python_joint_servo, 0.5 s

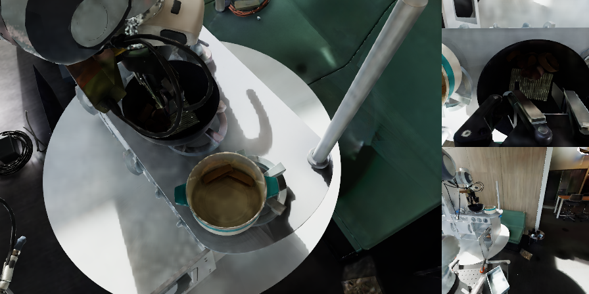R joints 11 22 -1 -81 -1 105 23, 673 117 331, 2 -1 -100, 23 97 -1, 51. Camera 487 -178 805, 34 30 -89, 64 -77 -1
arm.servo_j([0.193, 0.385, -0.017, -1.420, -0.021, 1.836, 0.405])
arm.gripper.move(0.051)

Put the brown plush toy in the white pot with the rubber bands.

arm.servo_j([0.197, 0.367, -0.021, -1.535, -0.016, 1.947, 0.441])
